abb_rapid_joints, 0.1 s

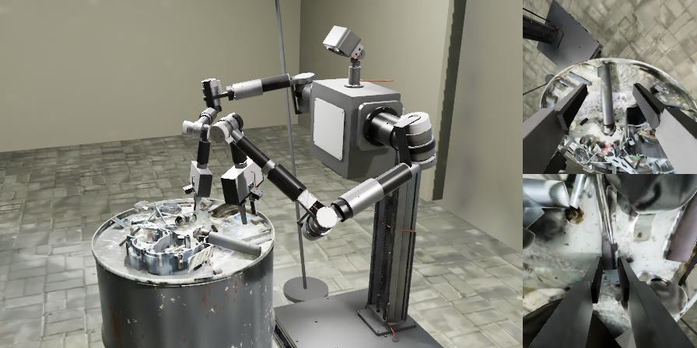R joints -10 78 6 -77 71 88 65, 543 -134 14, 16 0 -99, -2 -100 0, 15. L joints 18 79 -51 -75 114 -131 -2, 477 268 153, -16 -6 -99, 73 66 -16, 51. Camera 953 1677 824, -32 -88 -34, -94 34 0
T_ROB_R: MoveAbsJ [-10.1,77.9,6.4,-76.9,70.9,87.8,65.2], vmax, fine, tool0;
T_ROB_R: g_MoveTo 14.7;
T_ROB_L: MoveAbsJ [17.8,79.1,-50.7,-74.7,114.3,-130.6,-2.4], vmax, fine, tool0;
T_ROB_L: g_MoveTo 50.8;

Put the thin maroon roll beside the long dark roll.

T_ROB_R: MoveAbsJ [-10.1,78.8,7.1,-75.6,73.3,89.5,64.1], vmax, fine, tool0;
T_ROB_R: g_MoveTo 0.0;
T_ROB_L: g_MoveTo 49.9;
